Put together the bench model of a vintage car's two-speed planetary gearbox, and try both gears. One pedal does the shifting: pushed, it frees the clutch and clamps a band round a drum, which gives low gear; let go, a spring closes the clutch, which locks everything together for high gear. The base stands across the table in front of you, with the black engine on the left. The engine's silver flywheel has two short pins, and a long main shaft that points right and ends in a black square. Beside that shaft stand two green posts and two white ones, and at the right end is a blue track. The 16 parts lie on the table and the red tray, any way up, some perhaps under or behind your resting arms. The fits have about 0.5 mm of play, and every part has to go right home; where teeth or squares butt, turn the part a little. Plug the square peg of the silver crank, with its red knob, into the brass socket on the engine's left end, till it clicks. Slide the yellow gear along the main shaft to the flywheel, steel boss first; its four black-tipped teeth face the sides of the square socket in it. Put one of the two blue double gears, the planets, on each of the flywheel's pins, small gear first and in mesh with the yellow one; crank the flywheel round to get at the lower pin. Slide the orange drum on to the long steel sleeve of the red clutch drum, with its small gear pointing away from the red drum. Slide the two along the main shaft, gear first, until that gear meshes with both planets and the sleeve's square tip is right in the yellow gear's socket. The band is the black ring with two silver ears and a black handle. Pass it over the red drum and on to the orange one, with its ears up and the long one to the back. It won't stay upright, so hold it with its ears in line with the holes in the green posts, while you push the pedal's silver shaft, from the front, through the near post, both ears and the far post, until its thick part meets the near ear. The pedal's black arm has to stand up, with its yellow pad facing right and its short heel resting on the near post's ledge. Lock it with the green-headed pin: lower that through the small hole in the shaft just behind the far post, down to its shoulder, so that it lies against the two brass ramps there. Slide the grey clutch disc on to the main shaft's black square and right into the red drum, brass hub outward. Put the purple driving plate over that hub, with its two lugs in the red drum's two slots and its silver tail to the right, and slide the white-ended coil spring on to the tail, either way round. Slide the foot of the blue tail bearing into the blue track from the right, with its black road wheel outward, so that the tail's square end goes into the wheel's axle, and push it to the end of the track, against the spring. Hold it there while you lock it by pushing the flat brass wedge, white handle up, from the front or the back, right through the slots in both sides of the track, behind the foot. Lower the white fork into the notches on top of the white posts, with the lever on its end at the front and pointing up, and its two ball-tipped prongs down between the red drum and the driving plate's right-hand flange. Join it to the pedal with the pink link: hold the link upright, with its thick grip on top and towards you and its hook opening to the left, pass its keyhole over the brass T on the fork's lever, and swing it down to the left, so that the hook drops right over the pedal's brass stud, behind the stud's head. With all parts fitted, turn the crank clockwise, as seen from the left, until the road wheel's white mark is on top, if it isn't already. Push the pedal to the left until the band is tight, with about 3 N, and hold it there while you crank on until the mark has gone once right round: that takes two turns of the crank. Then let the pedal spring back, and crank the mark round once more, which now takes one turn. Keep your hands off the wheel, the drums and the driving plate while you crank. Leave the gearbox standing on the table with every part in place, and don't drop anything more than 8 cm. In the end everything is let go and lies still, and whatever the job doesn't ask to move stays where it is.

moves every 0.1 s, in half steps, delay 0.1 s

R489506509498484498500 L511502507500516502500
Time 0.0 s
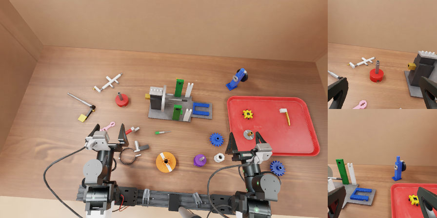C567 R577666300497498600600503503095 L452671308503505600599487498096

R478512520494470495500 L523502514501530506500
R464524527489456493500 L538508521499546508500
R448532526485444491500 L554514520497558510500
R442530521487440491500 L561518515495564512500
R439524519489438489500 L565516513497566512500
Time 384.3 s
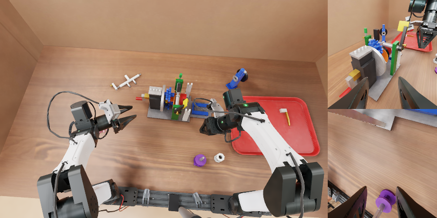C567 R545693307455589500588545516039 L474673321589513543543499410040

R518506478463538489500
R518504478463536489500
R518504478463536489500
R516504481465538489500
R516504479463538491500
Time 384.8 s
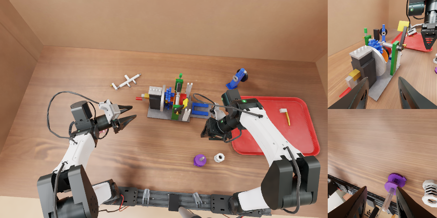C567 R546693300457589483590541485039 L474673321589513543543499410040

R516502479463538491500
R516502479463538493500
R514502479463538493500
R514500477461538493500
R512500477461538493500
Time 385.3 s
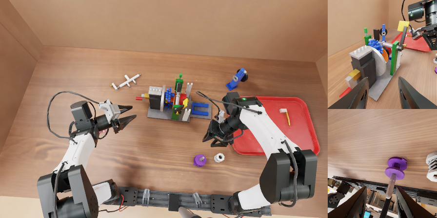C567 R548693293456584469586529457039 L474673321589513543543499410040

R512502477461538493500
R509502487473528494500
R511504485476526496500
R511504483476524496500
R512504479473526494500
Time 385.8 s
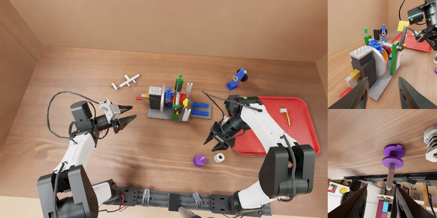C567 R548692290451578461576517438039 L474673321589513543543499410040

R510506475471524494500
R512508471469524495500
R511510469467524495500
R512512471472520496500
R510510477480514496500
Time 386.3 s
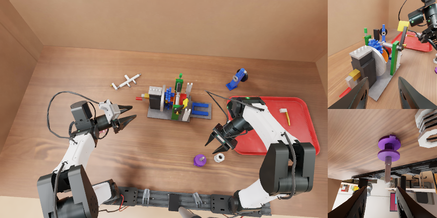C567 R549691287447573457567506426039 L474673321589513543543499410040

R508510481488508497500
R509510483490504497500
R509510483492504497500
R509510483492504497500
R507508487494502497500
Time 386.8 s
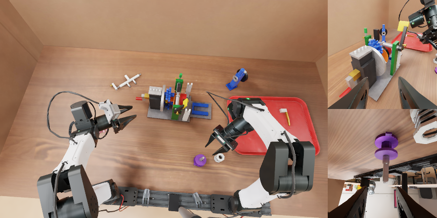C567 R549691286445571456565503424039 L474673321589513543543499410040

R505504494
R506502496
R506502498
R504502498
hold
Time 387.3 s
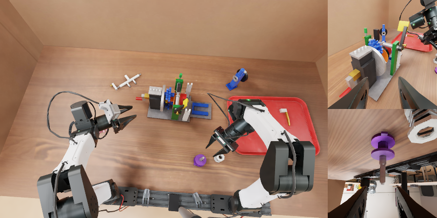C567 R549692285445570455564500423039 L474673321589513543543499410040

hold
hold
hold
hold
hold
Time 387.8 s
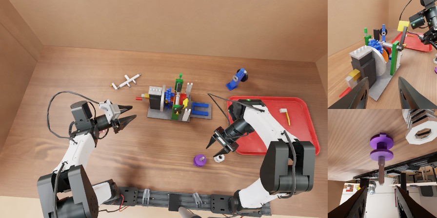C567 R550692285446571455564500423039 L474673321589513543543499410040

R485516489500504500500
R474528482500506500500
R470528482500508500500
R467516487502508502500
R467508493504508504500
R469506495502506506500
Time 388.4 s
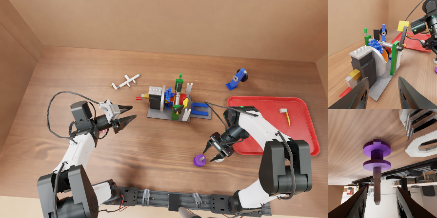C567 R547699281447571454562496422039 L474673321589513543543499410040

R474502496502506506500
R476502498504504506500
R480498500504504506500
R480496502506502505500
R478496502506502505500
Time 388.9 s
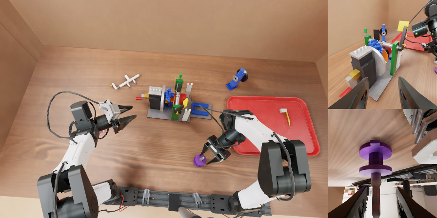C567 R545702278446571454561495421039 L474673321589513543543499410040

R476498500506502505500
R480496502504502506500
R484492505505502508500
R487490507507502507500
R487490507507502507500
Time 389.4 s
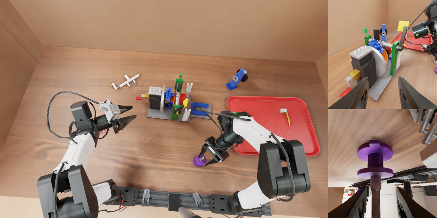C567 R543704277447571454561495421039 L474673321589513543543499410040

R487490507506502505500
R487490509506502505500
R489492507504502506500
R492494505
R496496502
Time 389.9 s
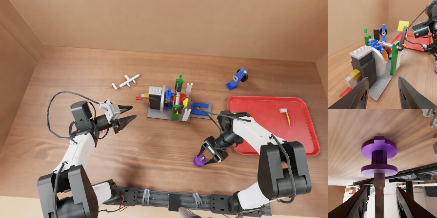C567 R542703278445571456560498420039 L474673321589513543543499410040

hold
hold
hold
hold
R500500500502500500460
R500500500502500500460
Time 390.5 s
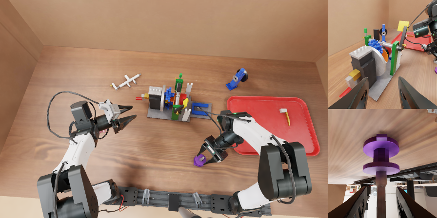C567 R542702278444570457560499420027 L474673321589513543543499410040

R500500500500500500485
R502502498498500498490
R502502498498500498490
R502502498498500498490
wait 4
R502476498
R502450500500500500490
R501422514512492501490
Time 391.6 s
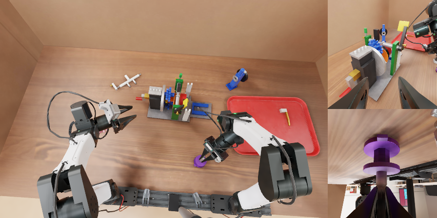C567 R542701277444569454560496420011 L474673321589513543543499410040

R501404538528486504490
R504432550541476505490
R508468551545466504490
R512494547544460502490
R512500547544458502490
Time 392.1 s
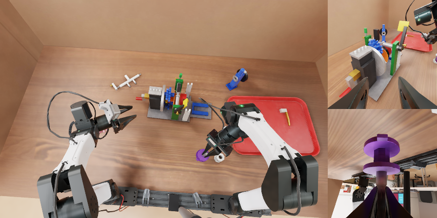C567 R542689281448575459567507427011 L474673321589513543543499410040

R512504549546456502490
R512504553546456502490
R512504553546456502490
R513504555546454502490
R513504555544454500490
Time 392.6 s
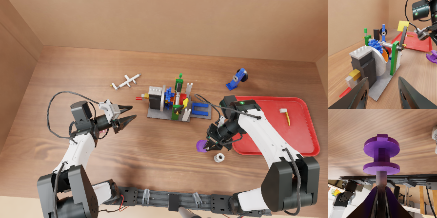C567 R545690288456584467582524449011 L474673321589513543543499410040

R513504555544454500490
R513504555544454500490
R513504555544454500490
R511502557546454500490
R511500557546454502490
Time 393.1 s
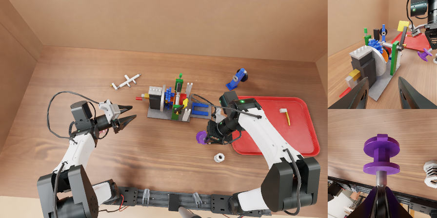C567 R547692296462590478592533478010 L474673321589513543543499410040

R511498555546454500490
R513496555546454500490
R514494553546454500490
R514494551546454500490
R514494549546454500490
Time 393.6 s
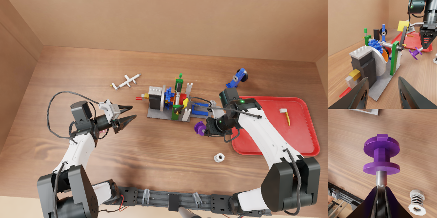C567 R548694305464593493592536512010 L474673321589513543543499410040

R518494545544456500490
R519496541542456498490
R517496541544456498490
R518494543544456500490
R517492541544456500490
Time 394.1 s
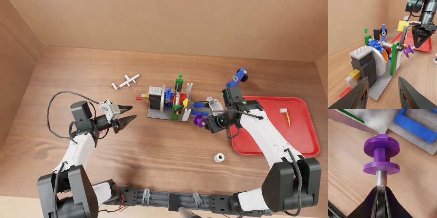C567 R549695314463593508585530543010 L474673321589513543543499410040

R515492541544456500490
R511492539544456502490
R507490538544454502490
R507488538543454504490
R505488538543454504490
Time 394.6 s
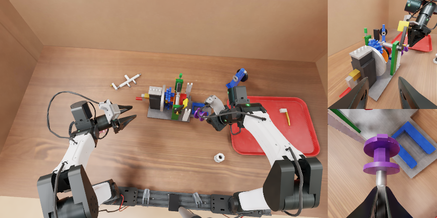C567 R552696322461589522571515568010 L474673321589513543543499410040

R505490540543454504490
R503496536541454505490
R503502534541452505490
R503508534539452505490
R503510532537452505490
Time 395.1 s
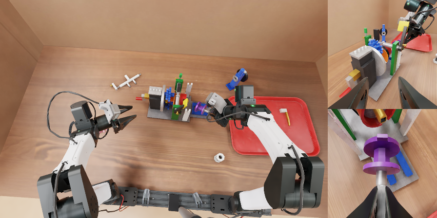C567 R554695331453581535552494585010 L474673321589513543543499410040

R503508534539454505490
R501504536541454505490
R501502536541454505490
R501500536541452505490
R501492532533464505490
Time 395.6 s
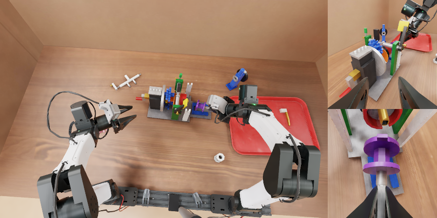C567 R555698337443573537529475592010 L474673321589513543543499410040

R493482537533470505490
R485474539533474507490
R485478539529476508490
R487482531521482506490
R486482525517486507490
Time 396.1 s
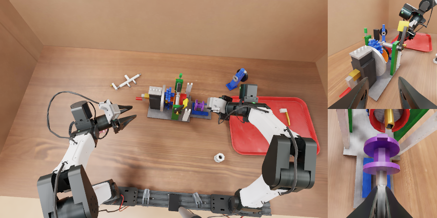C567 R554699340437568537514463592010 L474673321589513543543499410040

R484480523514490505490
R480480524512492505490
R476482522510494505490
R482484522508494505490
R490486519506496505490
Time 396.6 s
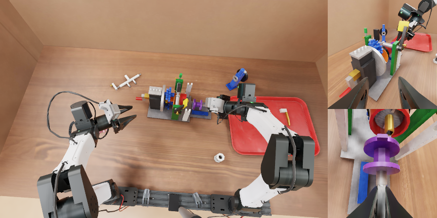C567 R551698341435566538511459590010 L474673321589513543543499410040

R496486518504498506490
R496486518504498506490
R496486518504498506490
R496486518504498506490
R495488512504498506490
R497492508
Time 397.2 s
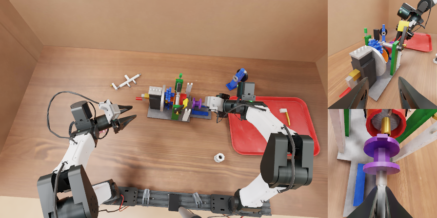C567 R551697343434565538510458590010 L474673321589513543543499410040

R498496504
hold
hold
hold
hold
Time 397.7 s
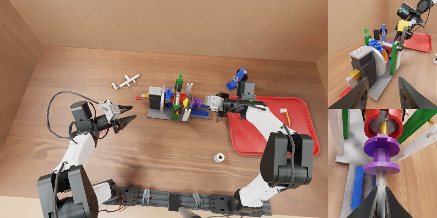C567 R550697343433563538511457590010 L474673321589513543543499410040

hold
R498500502
R492500503
R490500503
R488502501
R486502501
R486504501
R486506501500500498490
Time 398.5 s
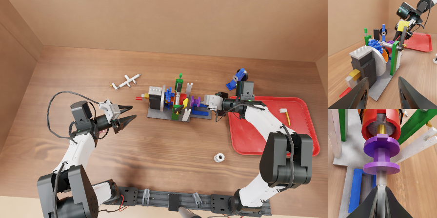C567 R549696344432562539511456589010 L474673321589513543543499410040

R486506501
R492506499
R496508496
R500510498
R500510498
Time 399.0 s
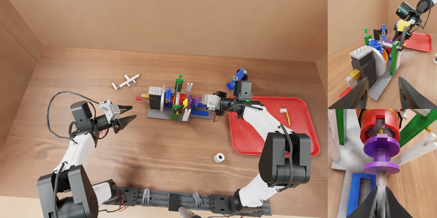C567 R547696345432562539511456589010 L474673321589513543543499410040

R500510498
R500508498
R500506498
R502504498
R502504498
R502502498
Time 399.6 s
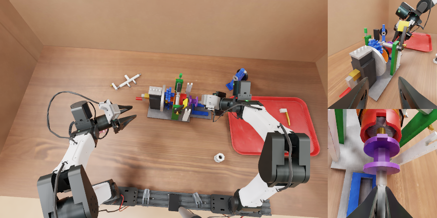C567 R547696345433563539511456589010 L474673321589513543543499410040

R500502498
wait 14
R500502496
R498502496
R496502496
R496500498
R496498500
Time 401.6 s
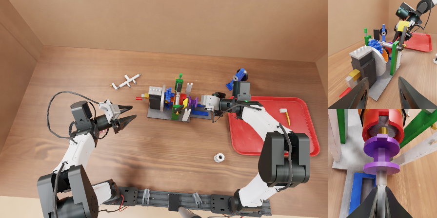C567 R546697344433563539511457589010 L474673321589513543543499410040

R496498500
R494498501
R492498501
R490498501
R488496501
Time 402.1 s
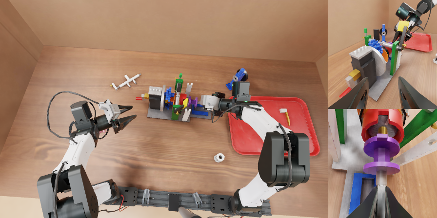C567 R546697344433563539511457589010 L474673321589513543543499410040

R488496499
R488496499
R488496499
R488494499
R488494499
R500500500500500500490
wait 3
R500498500
R498498500
R498496500
R498494500
R498492500502498502490
R498492500
R496490500
R496488500
R496490500
R496488500
R496488500
R496488500
R496488500
R496490500
R496490500
R496490500
R496490500
R496490500
R496490500
R496490500
R496490500
R498490500
R498490500
R498490502
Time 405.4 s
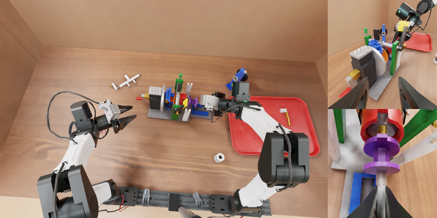C567 R546698344434564539512457590010 L474673321589513543543499410040

R498490502
R498490502
R498490502
R498490504
R504496504502500502490
R504494504
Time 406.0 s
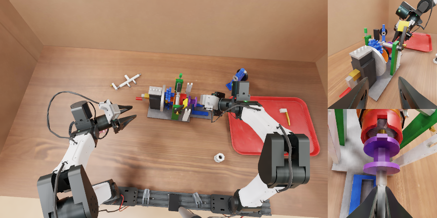C567 R546696344433563539511457589010 L474673321589513543543499410040

R504494504
R504494504
R504494504
R504494504
R504494504
R504494504
R502494502
R502494502
R502494502
R504500502500502500490
R506506499498504498490
R504512500
R504516500496504496490
R502516500496504496490
R500516500496506496490
R498516502496506496490
R496516500496506496490
R496516500496506496490
R496516500498504496490
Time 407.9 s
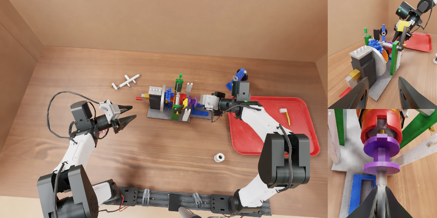C567 R546696344433563539511456589010 L474673321589513543543499410040

R496516500498504494490
R496518500498504494490
R496518500498504494490
R498516498496504496490
R504518498494506497490
R508518497494506499490
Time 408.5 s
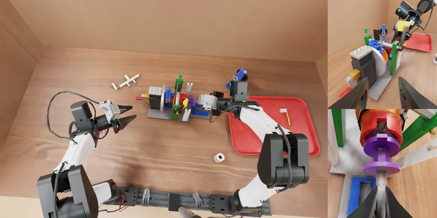C567 R544696345434564540511456589010 L474673321589513543543499410040

R508516497496504496490
R508516497496504496490
R510516497
R508518495496502496490
R505518494496502496490
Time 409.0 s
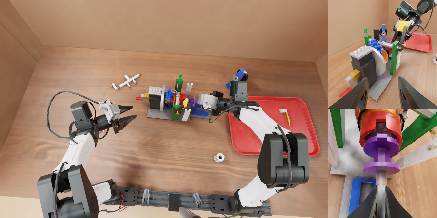C567 R544696345434563540512457589010 L474673321589513543543499410040

R499520492496500496490
R493522491494500497490
R493522491494500495490
R495522492494500495490
R496522494494500495490
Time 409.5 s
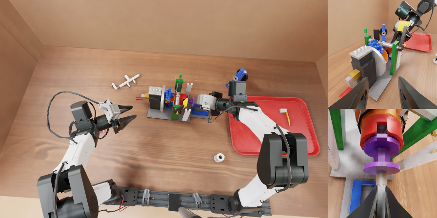C567 R543697345434563540512457589010 L474673321589513543543499410040

R494522495496500494490
R492520495496500494490
R492522495496500494490
R492522495496500494490
R492522495496500494490
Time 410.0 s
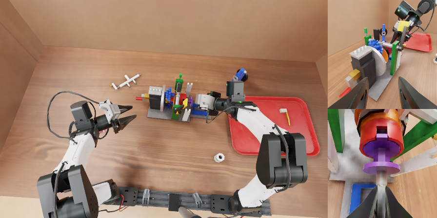C567 R541696345434563540512457589010 L474673321589513543543499410040

R492522495494500497490
R494522495494500497490
R492522497496500496490
R494522497496500496490
R498522494494500497490
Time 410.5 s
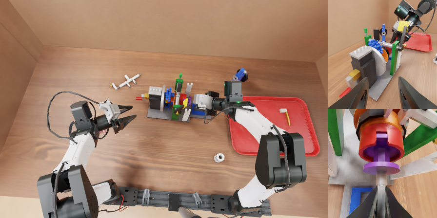C567 R539696345434564540512456589010 L474673321589513543543499410040

R499522494494498497490
R498522494494498497490
R498522494494498497490
R499522494494500497490
R499520494496500496490
R500520496
R500520496
R500518496
R500506498494500499490
R498494500490500501490
R498494500484500501490
R498494500478500504490
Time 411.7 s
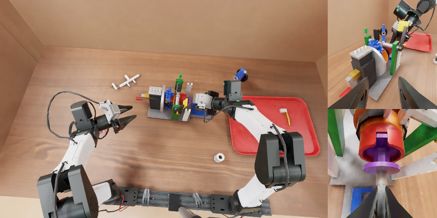C567 R539697345434565538512460591010 L474673321589513543543499410040

R498496502476500504490
R498496502474498506490
R498496502473500508490
R498496500473500508490
R498496500474500506490
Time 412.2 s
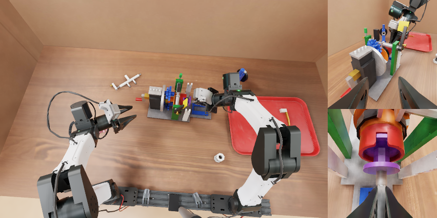C567 R539697344434571524513479597010 L474673321589513543543499410040

R498496502476500506490
R498496502481500508490
R498496502487500507490
R498496502492500505490
R498496502
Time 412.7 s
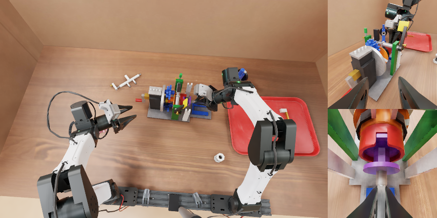C567 R539697344432572514513494599010 L474673321589513543543499410040

R498496502
R498496502
R498496502
R498496502
R498496502
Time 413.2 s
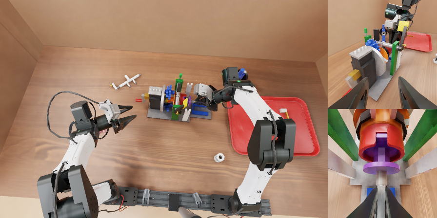C567 R539697344432572513513495599010 L474673321589513543543499410040

R498496502
R498496502
R498496502
R498496502
R498496502
R498496500
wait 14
R498498500500500502524
R498498500500500502524
R500498500500500500517
R510506503501502494500
R514508505503502492500
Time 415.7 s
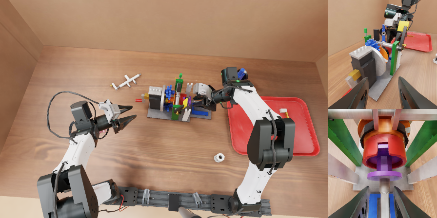C567 R537695343428569511513498599033 L474673321589513543543499410040

R514508505503502492500
R514508505503502492500
R512508505503502492500
R522496502501500494500
R530484497
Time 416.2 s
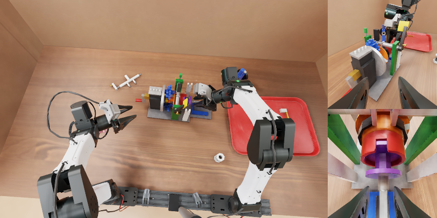C567 R537696344430570512513497599033 L474673321589513543543499410040

R546460494504498496500
R558440497508498495500
R552446478515490483500
R539456457522482470500
R527472438523478460500
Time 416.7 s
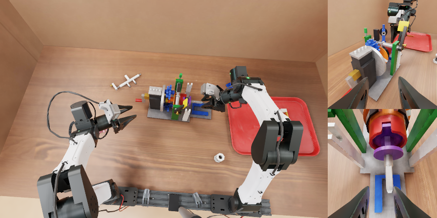C567 R546692340434575509513499599033 L474673321589513543543499410040

R522492422516476452500
R519510414510476449500
R521518414510476447500
R527516415510478447500
R529514417510478447500
